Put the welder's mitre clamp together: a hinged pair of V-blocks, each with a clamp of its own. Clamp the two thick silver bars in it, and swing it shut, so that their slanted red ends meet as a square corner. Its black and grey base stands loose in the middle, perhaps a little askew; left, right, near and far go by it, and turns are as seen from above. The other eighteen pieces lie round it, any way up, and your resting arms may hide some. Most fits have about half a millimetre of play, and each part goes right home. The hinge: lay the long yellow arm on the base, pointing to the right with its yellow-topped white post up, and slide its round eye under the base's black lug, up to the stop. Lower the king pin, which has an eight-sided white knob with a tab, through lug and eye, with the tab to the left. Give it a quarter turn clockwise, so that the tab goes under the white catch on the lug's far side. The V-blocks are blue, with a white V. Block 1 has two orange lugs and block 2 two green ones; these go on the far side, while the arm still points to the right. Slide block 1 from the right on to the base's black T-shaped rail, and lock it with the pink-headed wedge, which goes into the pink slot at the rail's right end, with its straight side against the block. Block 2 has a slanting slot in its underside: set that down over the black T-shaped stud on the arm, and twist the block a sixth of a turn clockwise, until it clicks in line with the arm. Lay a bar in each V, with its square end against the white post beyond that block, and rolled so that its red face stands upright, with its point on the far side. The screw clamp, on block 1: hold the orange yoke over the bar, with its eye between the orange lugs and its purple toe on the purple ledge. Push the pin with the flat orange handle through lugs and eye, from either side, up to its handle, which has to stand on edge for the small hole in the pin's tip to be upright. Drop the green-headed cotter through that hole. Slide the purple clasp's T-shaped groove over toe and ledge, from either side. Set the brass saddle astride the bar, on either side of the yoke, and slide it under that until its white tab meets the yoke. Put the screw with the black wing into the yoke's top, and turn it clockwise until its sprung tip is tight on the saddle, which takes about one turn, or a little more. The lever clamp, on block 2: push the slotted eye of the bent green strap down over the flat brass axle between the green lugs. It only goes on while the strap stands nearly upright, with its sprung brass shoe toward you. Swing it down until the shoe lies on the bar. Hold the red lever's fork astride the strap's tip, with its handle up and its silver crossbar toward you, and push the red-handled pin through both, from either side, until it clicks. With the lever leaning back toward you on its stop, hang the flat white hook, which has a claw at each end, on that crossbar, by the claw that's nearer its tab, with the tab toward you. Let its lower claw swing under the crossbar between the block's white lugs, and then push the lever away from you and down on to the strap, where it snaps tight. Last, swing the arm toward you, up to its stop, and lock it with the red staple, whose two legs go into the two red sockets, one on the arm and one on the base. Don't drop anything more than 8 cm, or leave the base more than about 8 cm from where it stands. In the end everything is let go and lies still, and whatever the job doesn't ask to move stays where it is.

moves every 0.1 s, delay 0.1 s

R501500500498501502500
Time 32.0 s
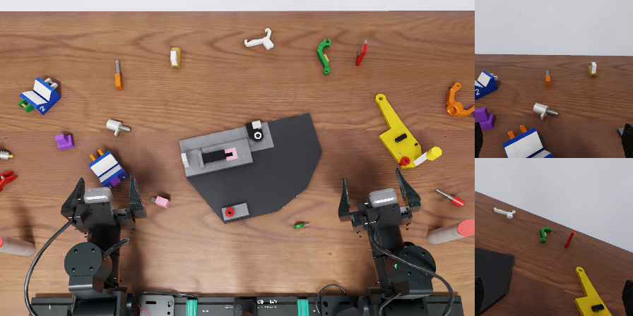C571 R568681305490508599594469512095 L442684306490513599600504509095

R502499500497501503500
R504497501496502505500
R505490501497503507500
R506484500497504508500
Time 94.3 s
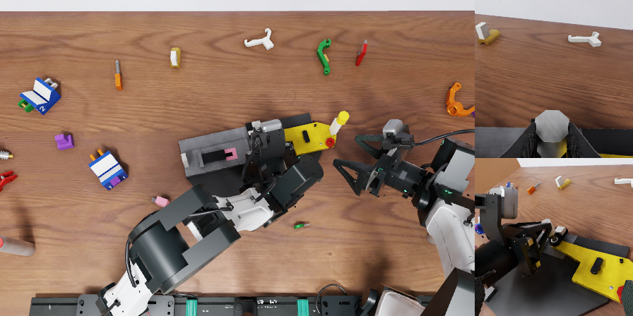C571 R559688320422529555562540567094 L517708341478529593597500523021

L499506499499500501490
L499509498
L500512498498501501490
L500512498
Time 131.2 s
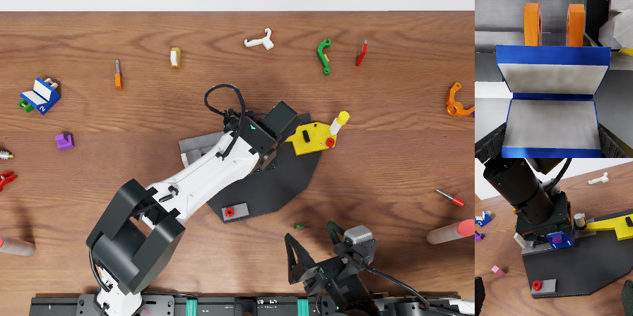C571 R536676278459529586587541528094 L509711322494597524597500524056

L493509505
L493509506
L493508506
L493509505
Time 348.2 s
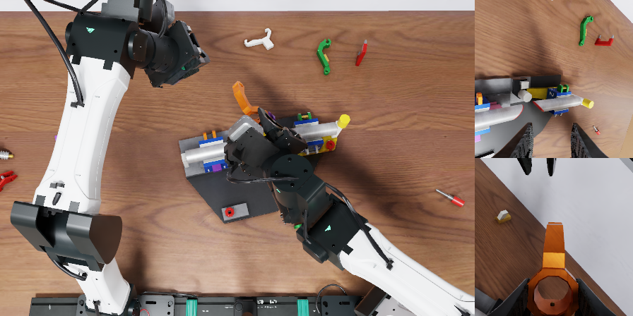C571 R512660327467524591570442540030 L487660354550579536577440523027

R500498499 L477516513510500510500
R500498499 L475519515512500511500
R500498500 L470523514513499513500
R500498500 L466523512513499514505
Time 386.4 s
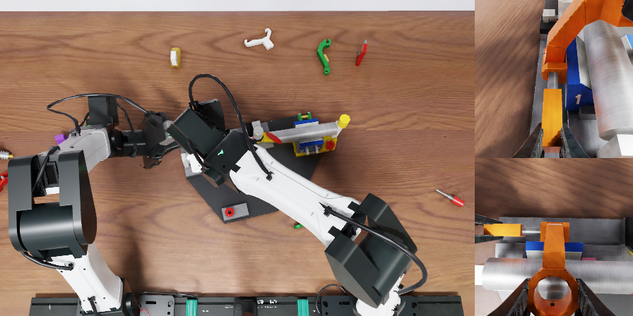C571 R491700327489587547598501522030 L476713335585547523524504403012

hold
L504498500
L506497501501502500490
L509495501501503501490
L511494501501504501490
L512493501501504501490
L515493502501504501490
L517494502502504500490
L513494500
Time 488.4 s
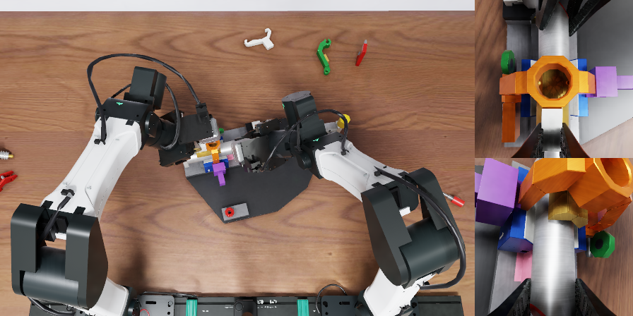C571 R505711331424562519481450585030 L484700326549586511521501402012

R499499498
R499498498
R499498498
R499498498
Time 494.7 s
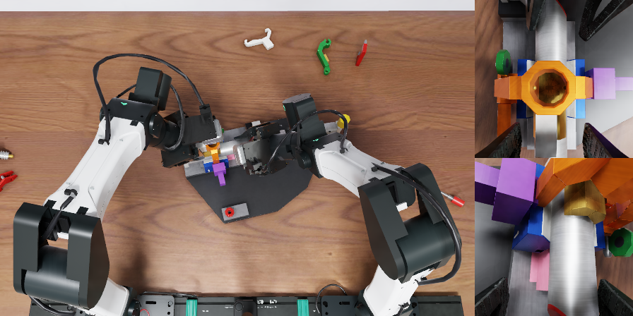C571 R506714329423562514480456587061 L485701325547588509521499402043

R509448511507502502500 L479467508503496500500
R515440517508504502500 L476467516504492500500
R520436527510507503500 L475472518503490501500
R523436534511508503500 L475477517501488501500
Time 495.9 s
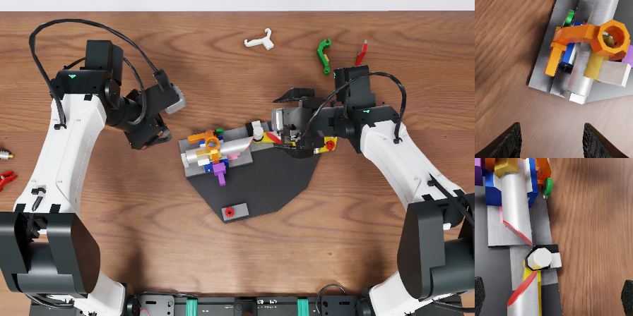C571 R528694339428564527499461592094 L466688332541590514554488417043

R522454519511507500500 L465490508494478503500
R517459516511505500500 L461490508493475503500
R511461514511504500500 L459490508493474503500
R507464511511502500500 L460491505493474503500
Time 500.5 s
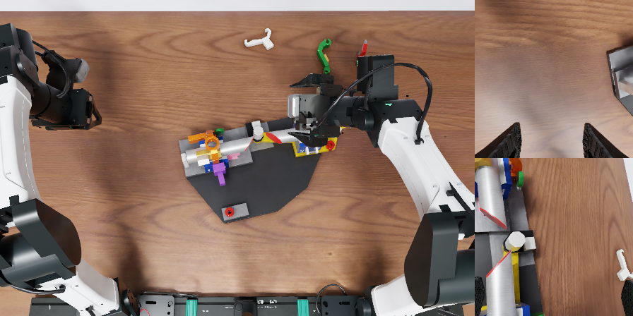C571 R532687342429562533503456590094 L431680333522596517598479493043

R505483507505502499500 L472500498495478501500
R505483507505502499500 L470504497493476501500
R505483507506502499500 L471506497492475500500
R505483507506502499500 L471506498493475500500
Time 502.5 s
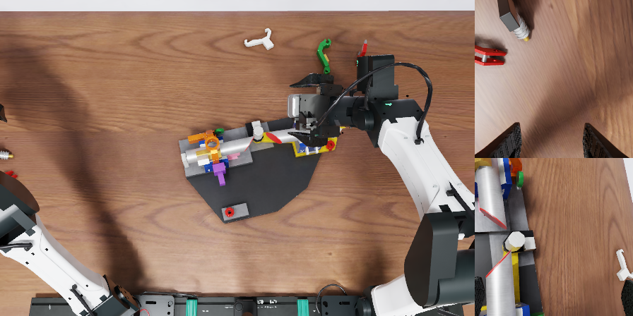C571 R532687342429562533503456590094 L378692334501600509534492594043

R505483507505502499500 L472528495494483500500
R505483507506502499500 L471529495495483500500
R505483508506502499500 L472527496496483501500
R505483507505502499500 L475527495495485500500
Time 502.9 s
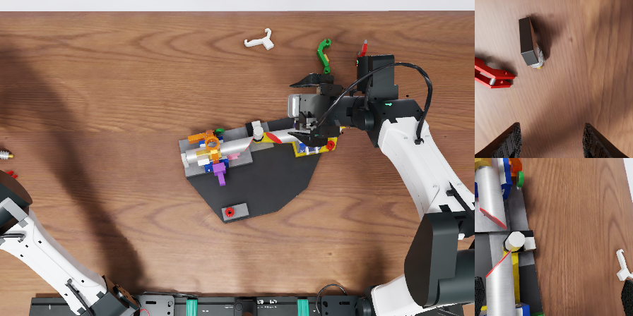C571 R532687342429562533503456590094 L368699333500600505517495598043

R505483507505502499500 L480525495496487500500
R505483508506502499500 L484522497496490500500
R505483508506502499500 L487519496496492500500
R505483507505502499500 L489517497497493501500
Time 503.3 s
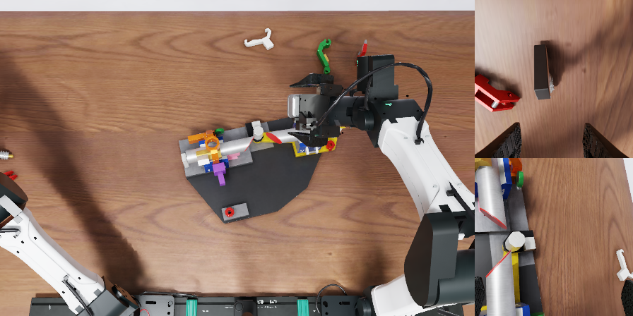C571 R532687342429562533503456590094 L362704332499600503505497600043

R505483507506502499500 L493514497497495500500
R505483508506502499500 L495514496497496500500
R505483507505502499500 L494516497497497500500
R505483507506502499500 L495517495496497499500
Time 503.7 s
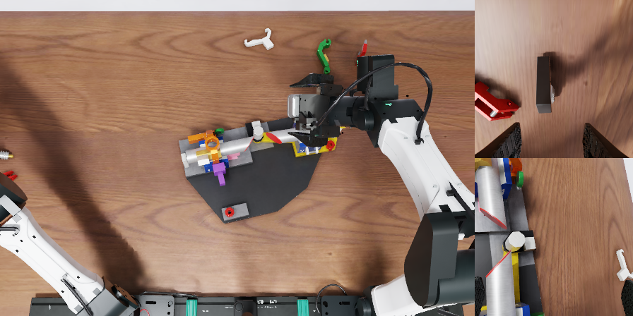C571 R532687342429562533503456590094 L360705331499600503501497600043

R505483508506502499500 L494519496496496499500
R505483507505502499500 L493518496496496499500
R505483507506502499500 L495514497497497500500
R505483508506502499500 L497510497
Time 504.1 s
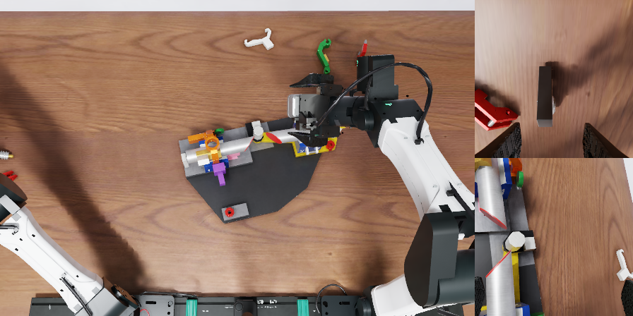C571 R532687342429562533503456590094 L358708331499600502497498600043

R505483507506502499500 L500509496497500499500
R505483507505502499500 L500509497
R505483507505502499500 L500509497
R505483508506502499500 L499509497
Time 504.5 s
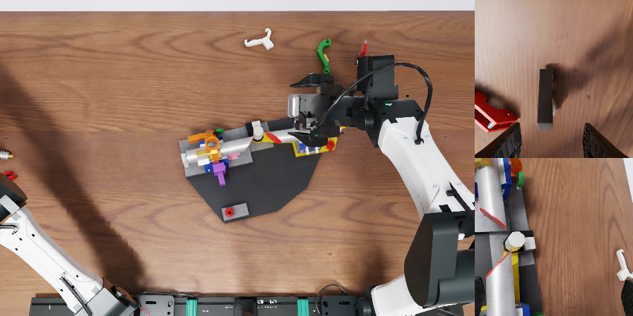C571 R532687342429562533503456590094 L358708331498600502497498600043

R505483508506502499500 L500510497
R505483507506502499500 L500510497
R505483507505502499500 L501510497
R505483507505502499500 L501510497
R505483508506502499500 L501510496497500499500
R505483508506502499500 L502510496497500499500
R505483507505502499500 L502510496497500499500
R505483507505502499500 L501507497
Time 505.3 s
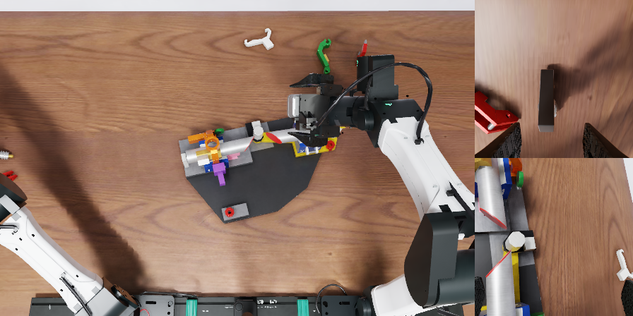C571 R532687342429562533503456590094 L358710331500600501497499600043

R505483508506502499500 L500504497
R505483508506502499500 L500503498
R505483507506502499500 L500503497
R505483507506502499500 L500502498
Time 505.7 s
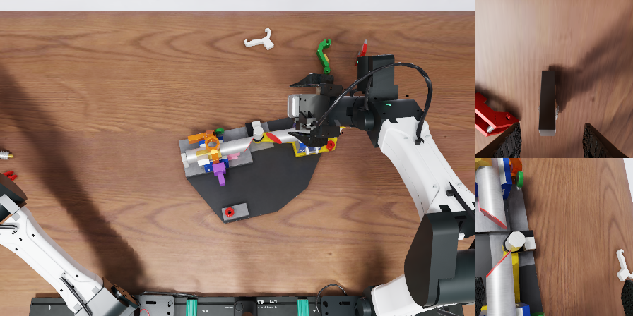C571 R532687342429562533503456590094 L358710331500600501497499600043

R505483507505502499500 L500502498
R505483507505502499500 L500502498
R505483508506502499500 L500502498
R505483508506502499500 L500502498
R505483507505502499500 L500502498
R505483507505502499500
R505483508506502499500
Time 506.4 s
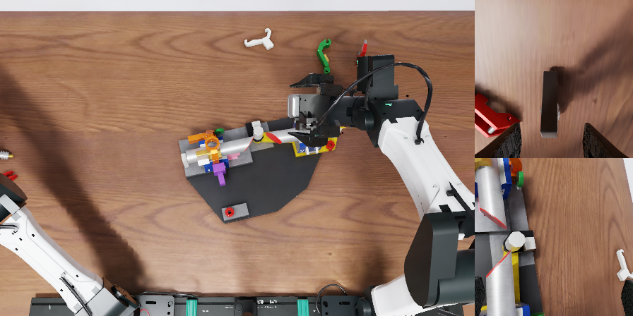C571 R532687342429562533503456590094 L358711330500600500497500600043

R505483508506502499500
R505483507506502499500 L498502498498502500500
R505483507505502499500 L495503498498503501500
R505483507505502499500 L494509500499503501500
R505483508506502499500 L497520499498503499500
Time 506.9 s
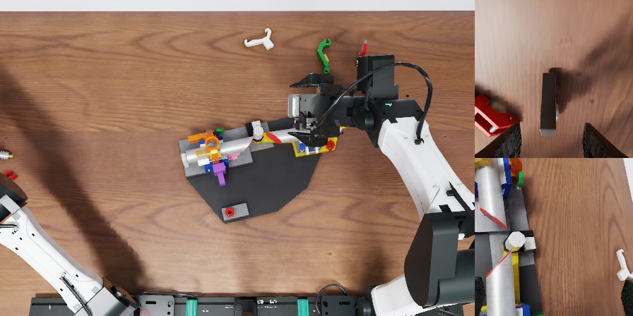C571 R532687342429562533503456590094 L357709331497600500497500600043

R505483508506502499500 L500527497497503498500
R505483508506502499500 L501525496497503498500
R505483508506502499500 L502513496498502499500
R505483507506502499500 L499503499
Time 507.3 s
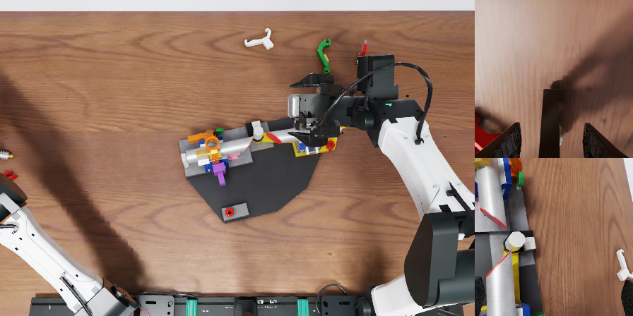C571 R533687342429562533503456590094 L357719330500600497497503600043

R505485507505502499500 L498499500
R503488505504502499500 L498498500502502501500
R503491504503502499500 L499497500
R503492503503502499500 L499496500
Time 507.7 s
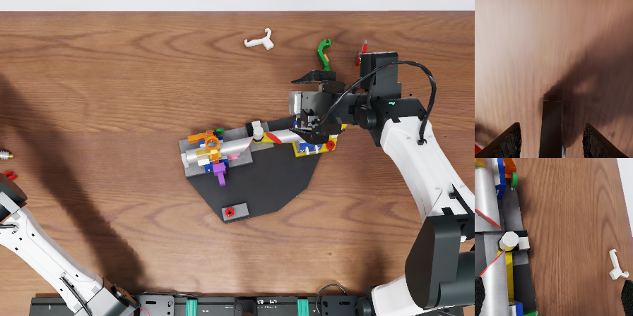C571 R533685343429561535503454589094 L357723329501600496497504600043

R503492503503502499500 L498494501502502502500
R503493503503501499500 L499491502502502502500
R503494503 L499489501502502502500
R503495503 L498488502502502502500
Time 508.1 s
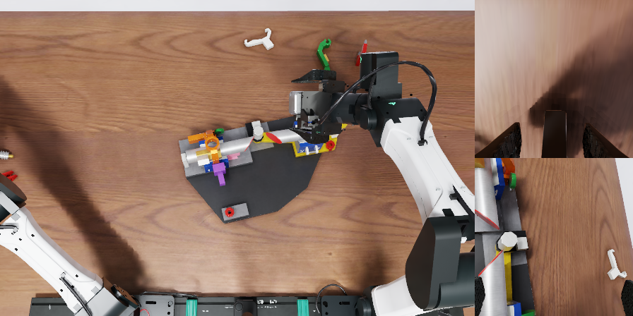C571 R533684343429561535504453588094 L357724329501600496497504600043

R503494503 L498487502502502502500
R503495503 L498487502502502502500
R503495503 L498487502502502502500
R502495503 L498487502502502502500
R502495503 L498488502502502502500
R502495503 L498488502502502502500
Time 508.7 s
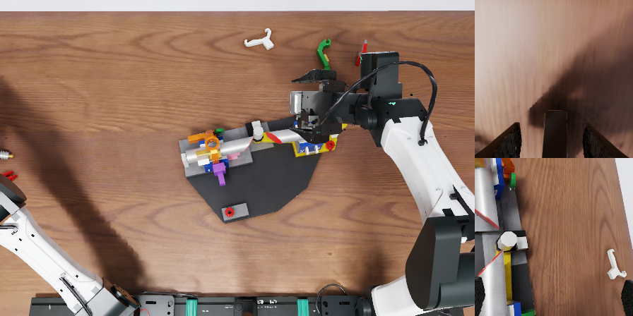C571 R533684344429561535504453588094 L357724329501600496497504600043

R502494503 L498489502502502502500
R502494503 L499491502
R502494503 L499492501
R502495502 L499493501
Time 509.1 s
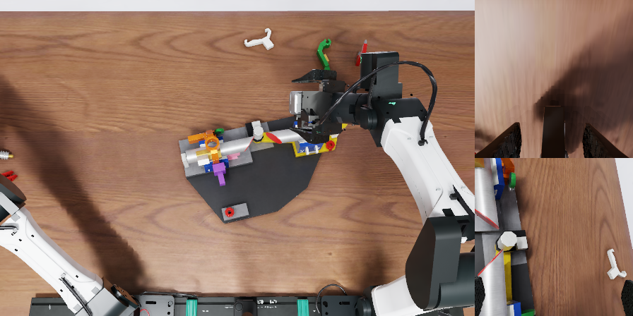C571 R533684344429561535504453588094 L357723329500600497498503600043

R502495502 L499493501
R502495502 L499493501
R502496502 L499493501
R502496502 L499493501
R502496502 L499494501
R502496502 L499496501
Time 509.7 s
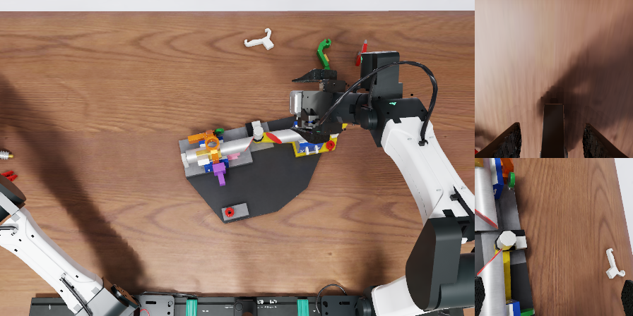C571 R533684344429561536504453588094 L357722330499600497498503600043

R502496502 L500497501
R502496502 L500497501
R501496502 L500497500
R500497501 L500497500
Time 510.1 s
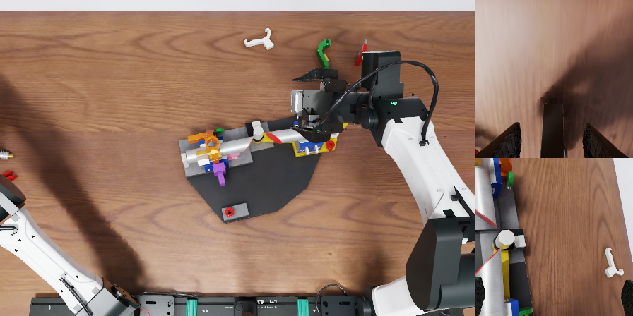C571 R534683344430561537504452588094 L357722330499600497499502600043

L500497501
L500497501
L499497501
L501496501
L503494501
L504494501
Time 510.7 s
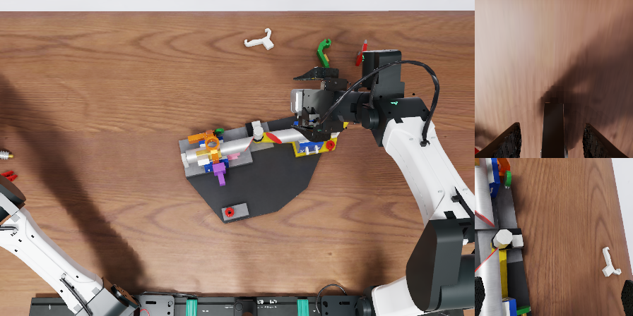C571 R534683344430561537504451587094 L357722329499600497499503600043

L502495502
L502497502
L502498502
L502498502
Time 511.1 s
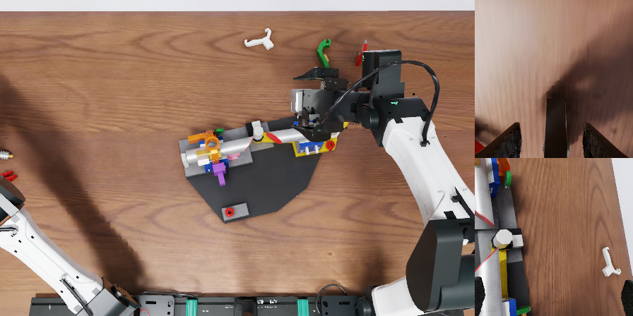C571 R534683344430561537504451587094 L357721329499600498499502600043

L502497502
L502497503
L502497503
L501497503
L501498502
L501497503
L502497503
L501497503
L502498503
L502497503
L502497503
L501498503
L502497503
L502497503
L502498503
L501497503
L502498502
L502497503
L502498503
L501497503
L501497503500501500460
L501497503500501500460
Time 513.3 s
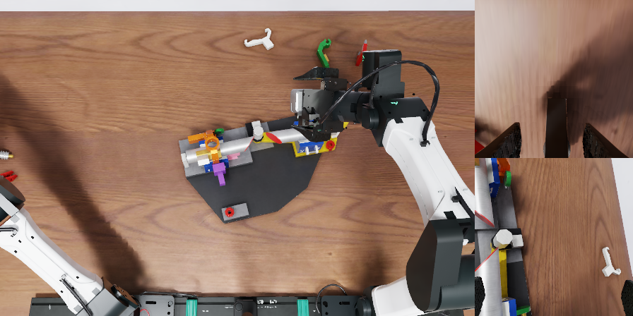C571 R534683344430561537504451587094 L357721329499600498499502600019

L500497504501501500481
L500498504501501500488
L500498504501501500488
L500498504501501500488
R499500498498500502500 L500490504
R498500496497500504500 L500482504
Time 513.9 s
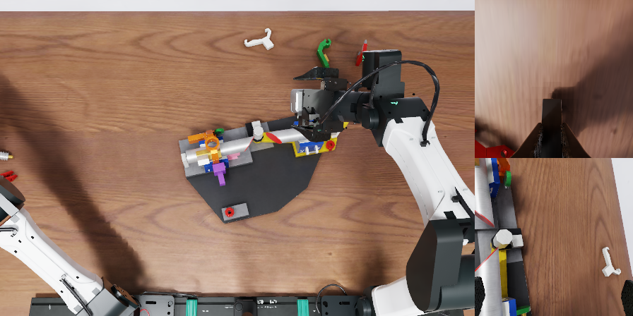C571 R534683344430561537504451587094 L357720329499600498499502600013

R497499493495500506500 L501472505
R495499490494500508500 L503469504501501501490
R495500488493500509500 L513479513500505503490
R496502486491500509500 L524491519498509503490
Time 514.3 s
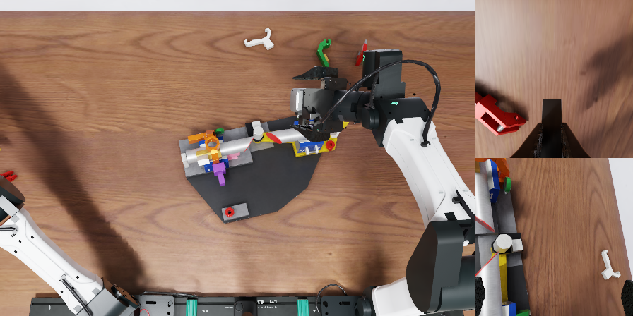C571 R533680344427558537506451587094 L357706330496600501499499600013

R497507484489500509500 L534491523497512505490
R498511486490500508500 L529489520498510504490
R498512484489500508500 L528483521500510506490
R498510483488500509500 L528484520500510508490
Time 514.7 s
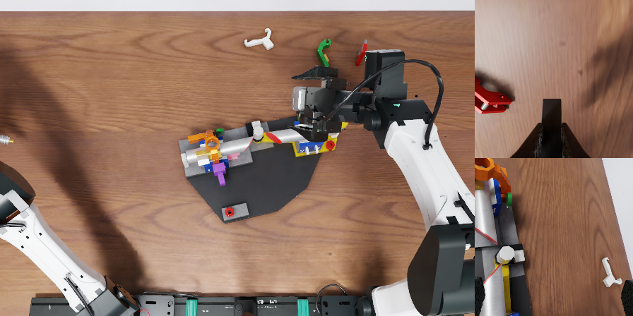C571 R532679342424555535508455589094 L367705336493600499510502599013

R497509482488500510500 L532486521499512509490
R498508485489500508500 L528489518499510507490
R498508483488499509500 L531490518500511507490
R497508482487499511500 L531491517500511508490
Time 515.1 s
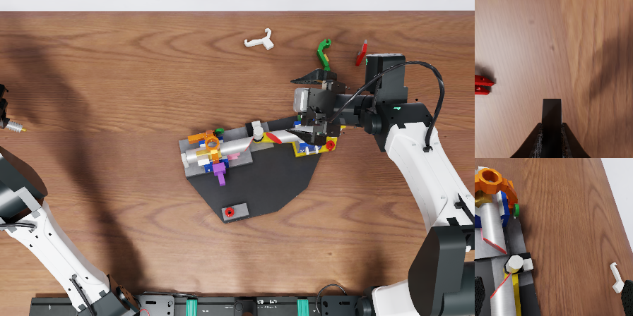C571 R531679340420551532510460591094 L375701343485599501520502598013

R497508479486499512500 L535489517499512509490
R498509481487499510500 L530490515499510507490
R497506481487499511500 L532490515500510507490
R497505479485499512500 L532491514501510508490
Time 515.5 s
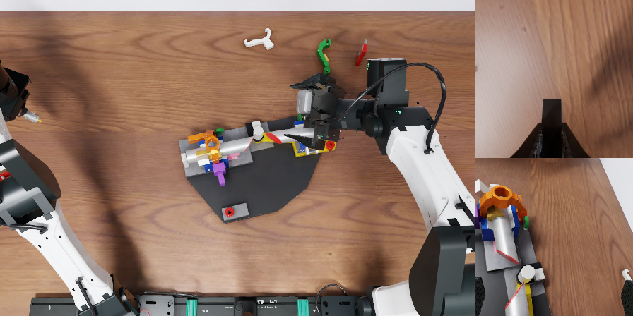C571 R530678337416547528513467593094 L385698348478597504531503595013

R497504477484499514500 L537490514501512509490
R498505480486499512500 L532491512500510507490
R498505480486498511500 L533490511501510507490
R498504480485498511500 L533492510501510508490
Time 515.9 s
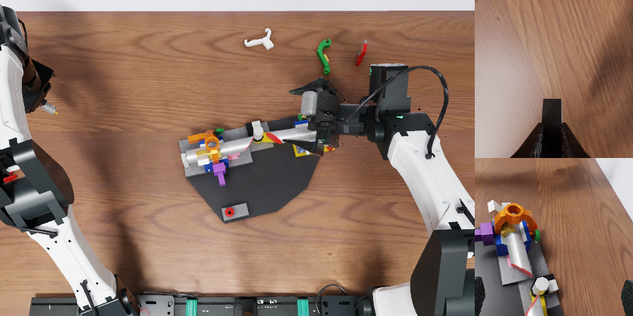C571 R529677333412540524514475596094 L396695353472595510541503591013

R498504479484498512500 L539491509501512509490
R499505481486498510500 L533491508501510508490
R499506482486498510500 L533491507502510508490
R500506482487498509500 L534492505502510508490
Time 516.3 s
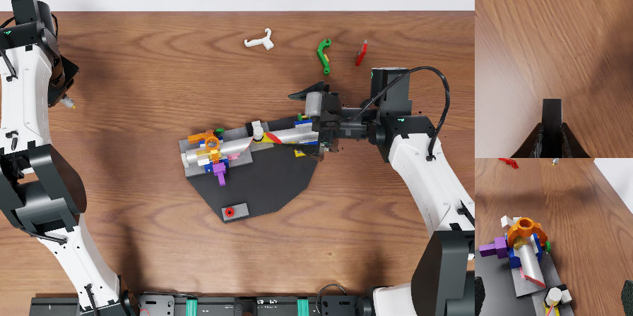C571 R528676330408535520514483598094 L407692356466593516551504586013

R500506482486499509500 L539491505502511509490
R500506484488499508500 L533492504502509507490
R500505485489499507500 L533492503502509508490
R501506486489499507500 L535493501503510508490
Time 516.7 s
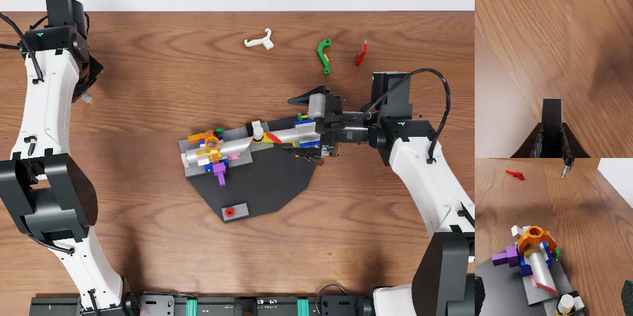C571 R527675328406531517514490598094 L418689358462590523559504580013

R501506486489499507500 L540492500504511509490
R501507488490499506500 L534493500502509507490
R501506488490499506500 L533492498503509507490
R501506488491499506500 L534493497504509508490
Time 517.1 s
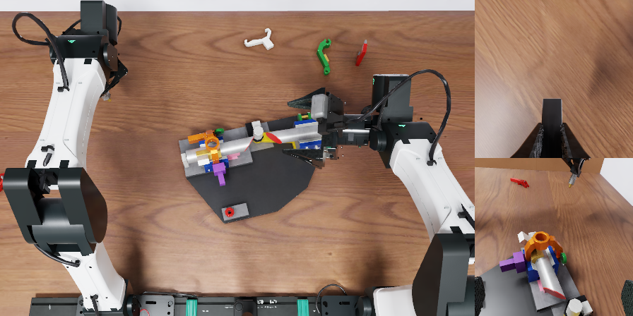C571 R527674326405528515514494599094 L430687359460586532567504574013

R501507488490499506500 L540493495504511509490
R501507488491499505500 L533493496503509507490
R501508490491499504500 L532494494504508507490
R502509491492499503500 L533494492505509507490
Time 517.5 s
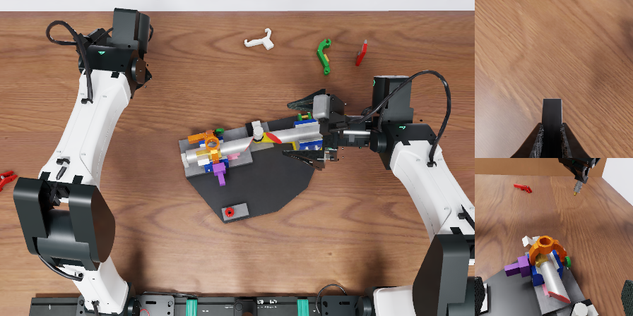C571 R527673325404525514513496599094 L441684358459582541575505567013

R502509492493500503500 L539493490505510508490
R502508493494500503500 L532494492504509507490
R502508493494500503500 L530494490505508507490
R502509492493499503500 L531496487505508507490
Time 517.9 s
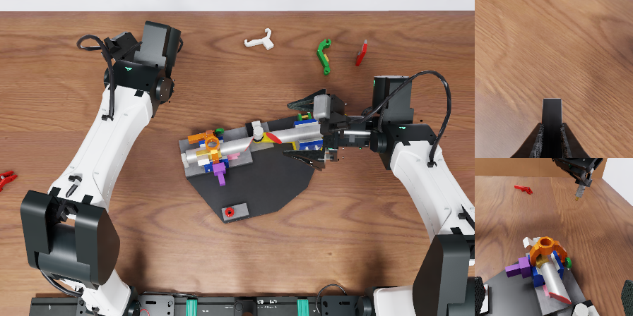C571 R527673325404525514513497599094 L453682355460577550581504559013

R502509492493499502500 L539494484506510507490
R501509492493500502500 L531495488505508506490
R501508494495500502500 L528495486506508506490
R501508494495500502500 L529496483506508506490
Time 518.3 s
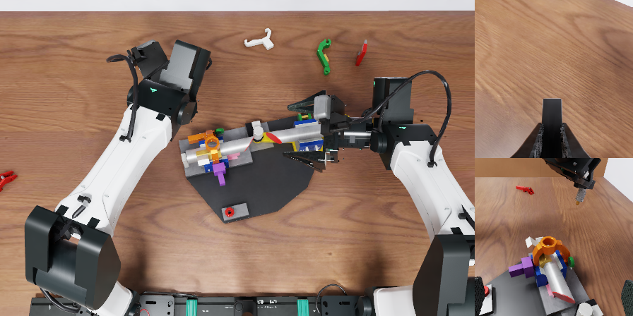C571 R527673325404525514513497599094 L464679351462571559586504551013

R501510493494500502500 L536495479507510507490
R501510493494500502500 L528495484506508506490
R501510492493500502500 L525496482506508506490
R501510492493500502500 L526497479507508506490
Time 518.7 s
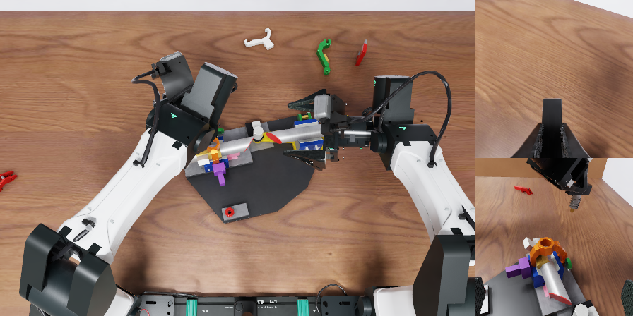C571 R527673325404525514513497599094 L474677346467565568591503541013

R501510492493499502500 L533497474508510506490
R501510492493499502500 L525497480506508505490
R501510493493500502500 L519498480506506504490
R501509494495500502500 L516500481506505504490
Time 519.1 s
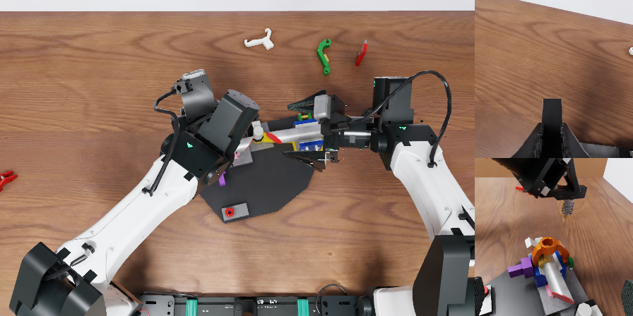C571 R527673325404525513513498599094 L483675339473559576595502532013

R501509493494499502500 L518501480505506504490
R501510492493499502500 L516501483505505504490
R501510493494499502500 L512501486504504503490
R501509494495500502500 L509502489503503503490
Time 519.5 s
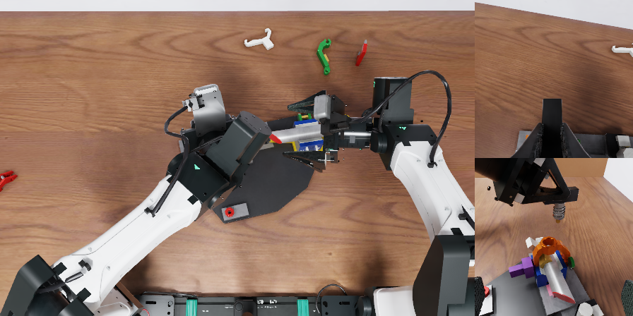C571 R527674325404525513513499599094 L489674333478554581597501526013

R501509494495500502500 L506506492502502503490
R501509494495499502500 L505509494502502503490
R501510493494499502500 L504512495501501503490
R501509493494500502500 L503513495500501503490
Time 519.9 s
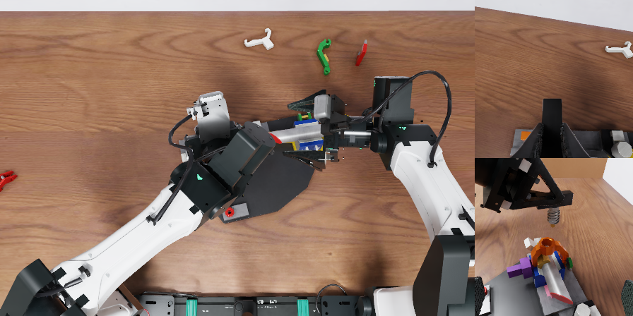C571 R527673325404525513513498599094 L491675332479552583597501524013

R501509494494500502500 L503512495500501503490
R501509493494500502500 L503511496500501503490
R501510493494499502500 L503509496
R501510493494499502500 L503507497
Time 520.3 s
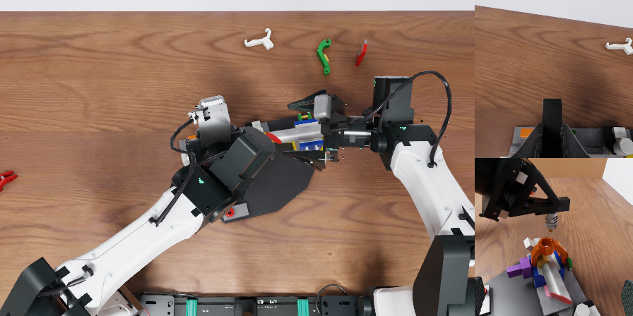C571 R527673325404525514513497599094 L491677331479552583597501524013

R501510493494499502500 L503506497
R501509493494500502500 L503506497
R501509493494500502500 L503506497
R501509493494499502500 L503506497
